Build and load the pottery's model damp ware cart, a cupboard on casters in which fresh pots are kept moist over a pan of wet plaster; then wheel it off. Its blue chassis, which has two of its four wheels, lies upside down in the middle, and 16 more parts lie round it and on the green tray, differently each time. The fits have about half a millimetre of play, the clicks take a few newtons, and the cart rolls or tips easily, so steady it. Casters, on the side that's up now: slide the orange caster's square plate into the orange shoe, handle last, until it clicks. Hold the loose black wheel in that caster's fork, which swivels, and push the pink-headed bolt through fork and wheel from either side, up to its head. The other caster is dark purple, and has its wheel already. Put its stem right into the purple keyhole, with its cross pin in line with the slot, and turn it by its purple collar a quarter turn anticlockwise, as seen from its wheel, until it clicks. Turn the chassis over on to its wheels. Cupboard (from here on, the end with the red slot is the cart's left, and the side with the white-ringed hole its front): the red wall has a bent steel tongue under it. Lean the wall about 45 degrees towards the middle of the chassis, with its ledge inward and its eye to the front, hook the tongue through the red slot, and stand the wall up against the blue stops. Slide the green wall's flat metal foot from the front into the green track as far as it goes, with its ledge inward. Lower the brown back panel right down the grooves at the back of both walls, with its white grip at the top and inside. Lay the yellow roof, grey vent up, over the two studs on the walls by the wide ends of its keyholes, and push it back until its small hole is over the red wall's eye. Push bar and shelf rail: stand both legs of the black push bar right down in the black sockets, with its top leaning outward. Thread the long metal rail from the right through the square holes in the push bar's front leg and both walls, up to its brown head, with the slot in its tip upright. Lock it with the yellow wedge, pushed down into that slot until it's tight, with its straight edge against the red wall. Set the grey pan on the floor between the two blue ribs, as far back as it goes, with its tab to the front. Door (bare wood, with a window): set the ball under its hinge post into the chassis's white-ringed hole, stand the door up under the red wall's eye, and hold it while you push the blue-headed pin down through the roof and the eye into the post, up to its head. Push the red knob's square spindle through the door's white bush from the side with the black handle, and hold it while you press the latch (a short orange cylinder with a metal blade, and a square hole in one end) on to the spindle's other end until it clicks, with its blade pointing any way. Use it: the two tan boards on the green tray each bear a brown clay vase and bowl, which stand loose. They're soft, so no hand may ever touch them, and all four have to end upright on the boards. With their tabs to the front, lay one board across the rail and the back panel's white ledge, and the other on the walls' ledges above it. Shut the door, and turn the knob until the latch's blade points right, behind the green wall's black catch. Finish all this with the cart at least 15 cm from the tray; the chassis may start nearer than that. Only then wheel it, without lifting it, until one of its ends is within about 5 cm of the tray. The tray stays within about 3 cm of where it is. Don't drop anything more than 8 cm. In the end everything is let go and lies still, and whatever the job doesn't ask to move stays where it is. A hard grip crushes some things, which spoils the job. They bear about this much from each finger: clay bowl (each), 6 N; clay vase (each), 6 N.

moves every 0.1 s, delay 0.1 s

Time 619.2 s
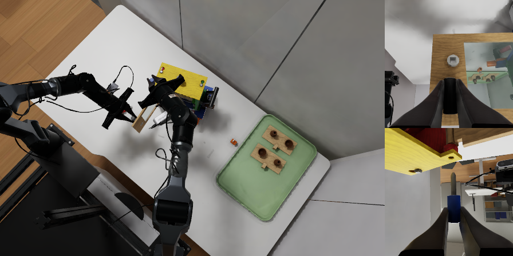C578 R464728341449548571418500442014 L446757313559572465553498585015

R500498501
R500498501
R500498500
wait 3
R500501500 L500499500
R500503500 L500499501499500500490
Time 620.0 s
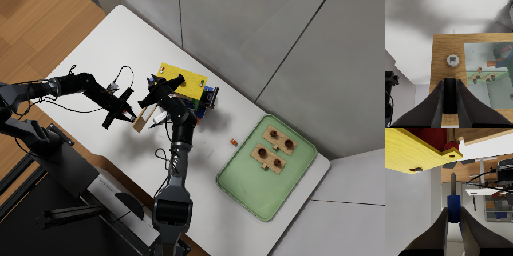C578 R464728341450548572418500443014 L446757313559572465553498585015

R501506500
R501509499 L501499501
R501510499
R501511499 L501499501499500500490
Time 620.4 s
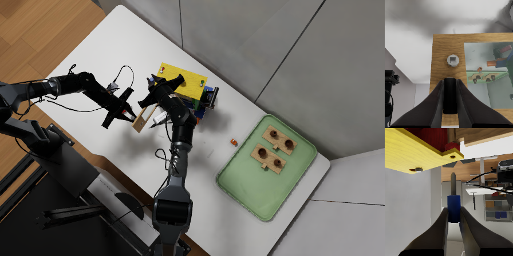C578 R464729341450547572418501442014 L446757313559572464553499585015

R501510500
R501510500 L500499501499500500490
R502508500
R502507499
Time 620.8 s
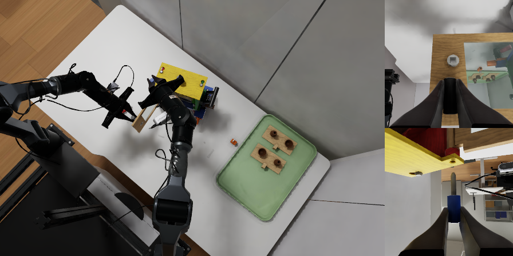C578 R464730341450547573418501442014 L446757313559572463553500585015

R501506499
R501506499
R502505500
R501505499
R501505499
R501505499
R501505499
R502505500
R501504500
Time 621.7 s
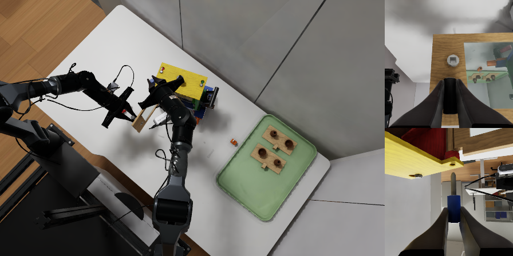C578 R464731341450547573418501442014 L446757313559572463553500585015

R501503500
R502503500
R501503500
R502503500
R501503500
R501503500
R502503500
R502503500
R501503500
R501503500
R502503500
R501503500
R502503500
R502503500
R501504500
R501506500
R502507500
R502508501
R502509500
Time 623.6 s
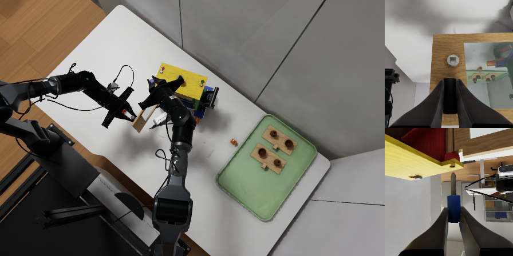C578 R464731341450547572418501442014 L446757313559572463553500585015

R502509500
R502509500
R502509500
R502509500
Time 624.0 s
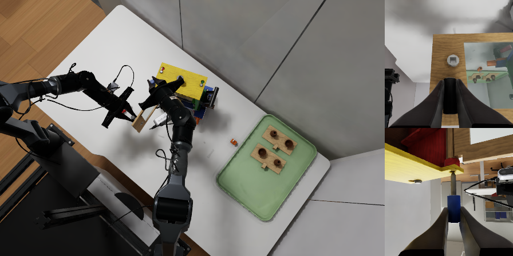C578 R464733341450547572418501442014 L446757313559572463553500585015

R502509500
R502510500
R502511499
R502512499
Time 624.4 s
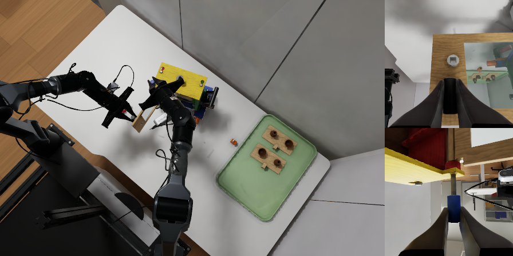C578 R464734341450546573418502442014 L446757313559572463553500585015

R502514499
R502515500
R502514500
R502512500
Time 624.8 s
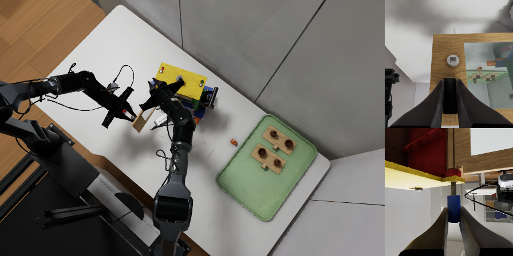C578 R464736341450547573418501442014 L446757313559572463553500585015

R502511499
R502512499
R502514499
R502514499
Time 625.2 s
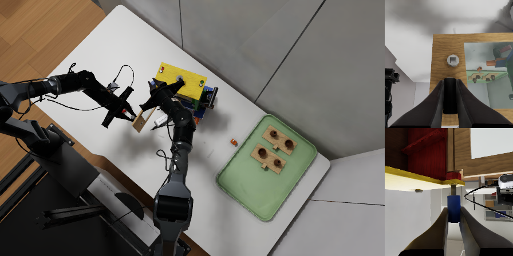C578 R464737341449546573418501442014 L446757313559572463553500585015

R502514499
R502513499
R502514499
R502513499
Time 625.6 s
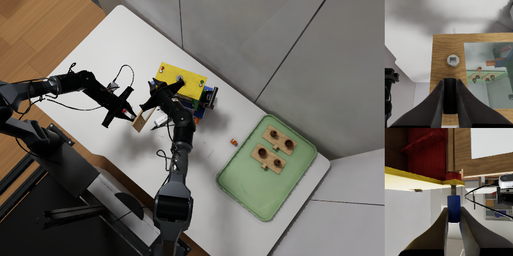C578 R464737341449545573418501442014 L446757314559572463553500585015

R502513499
R502513499
R502513499
R502513499
R500500500500500500490
R500500500
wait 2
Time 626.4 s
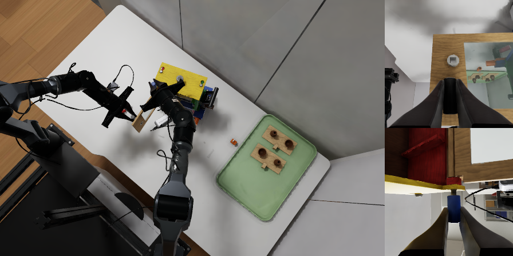C578 R464738341450546573418501443014 L446756314559572463553500585015

hold
hold
R500500500
R500501500
R500502500
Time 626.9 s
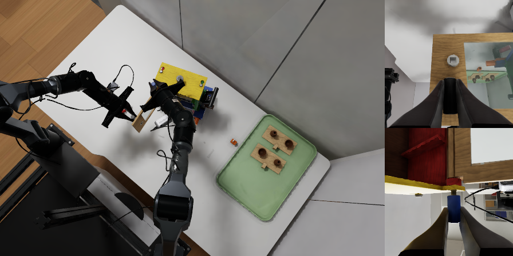C578 R464738341449546573418502443014 L446756314559572463552500585015

R500503500
R500503500
R500504499
R500513498497500500490
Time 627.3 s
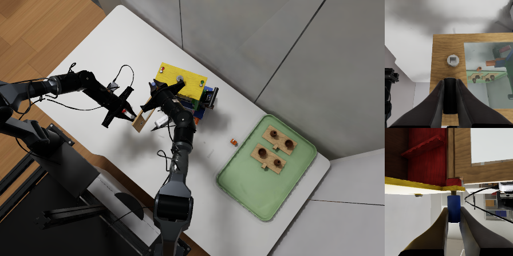C578 R464738341449545573418502443014 L446756314559572463552500585015

R500522497495500499490
R500527496494500499490
R500531496493499499490
R500530496493499499490
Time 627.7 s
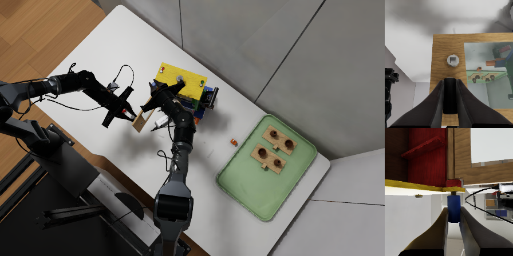C578 R464739341449545574418501443014 L446757314559572463553500585015

R500529496493499499490
R500519497495499499490
R499510498498499499490
R500505499499500499490
R500500500500500499490
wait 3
R499502499
hold
L500500500500501500514
L500500500500501500513
L500500500500500500511
hold
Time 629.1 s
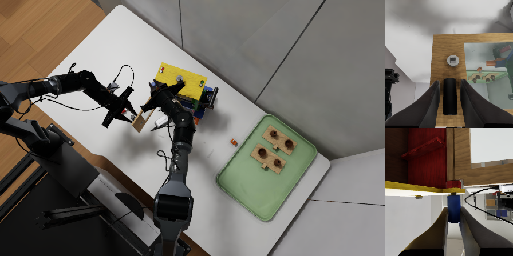C578 R464739341450545574418501443014 L446757314559572463553500585026

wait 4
R500501500
R500502500
R500502500
R501503500
R501513499497500500490
R501524497495500500490
R501530496493500500490
R501535495492500500490
R501534495492500500490
R501534495493500500490
R501526497494500500490
R501519498496500500490
R501515499497500501490
R501513498497500501490
R501513498497500501490
R501511499
R501508499498500501490
R501505500
R501502501500501501490
R501500501
hold
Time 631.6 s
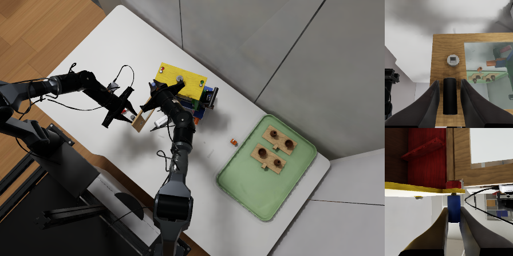C578 R464739341450545574418501443014 L446757313559572463553500585027

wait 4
R501511499498498500490
R501520498496497500490
R501531496493495500490
R499542494491493499490
R499541493491492499490
R499542492490492498490
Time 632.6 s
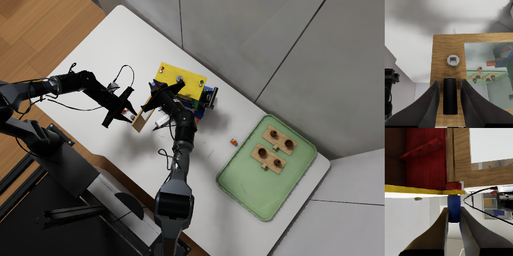C578 R464740341447545572420500440014 L446757313559572463553500585027

R499541492490493498490
R499540493490495499490
R499525495494496499490
R499510498497498499490
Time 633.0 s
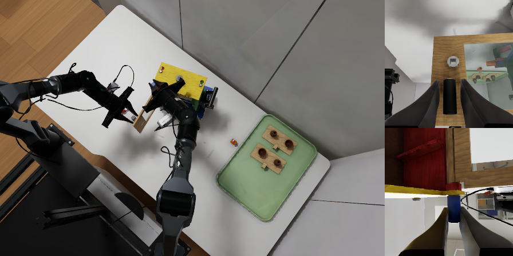C578 R464740341444545569422500437014 L446757313559572463553500585027

R499503499499498499490
R499495500501499500490
R500497500
R500498500
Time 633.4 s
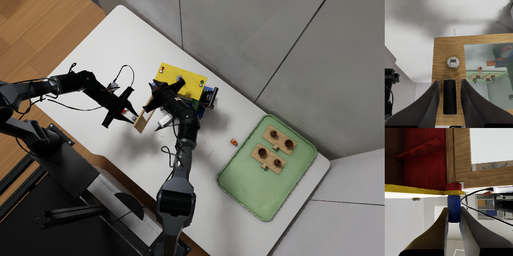C578 R464740341443545569423500436014 L446757313559572463553500585027

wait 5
R499498500
R499498500
hold
hold
hold
hold
R500499500500502500490 L496493503
R500498500500505500490 L492487506
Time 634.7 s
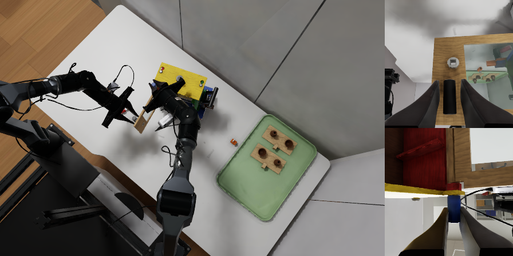C578 R464740341443545568423500436014 L446757313559572463553500585027

R501499501500507500490 L485485508503503500500
R500499500500509500490 L480486509506505501500
R500498500500509501490 L477496509511509502509
R501498500500508501490 L477504508514511503509
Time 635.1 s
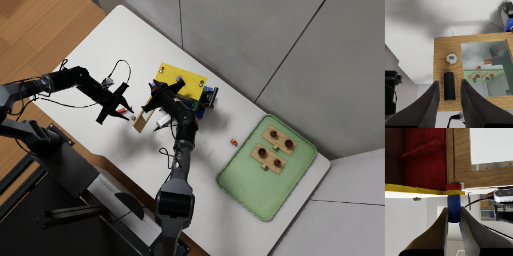C578 R464740341447546571420501440014 L441753316558574465555496583029

R501498500500506501515 L478511507517513503505
R501499500500504501515 L477514506519515503500
R501498500500503501512 L478517508521516503500
R500493502 L480517510521516503500
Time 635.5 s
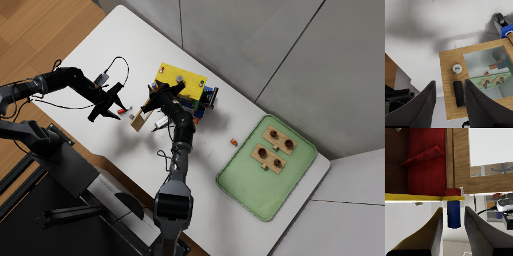C578 R464741340450547573418500443027 L434755318551581471567484573035

R505487496 L481516511521516503500
R510483491502502501500 L482515511521516503500
R518476485502501500508 L483514510521517503500
R526468482504500499508 L485513510520518503500
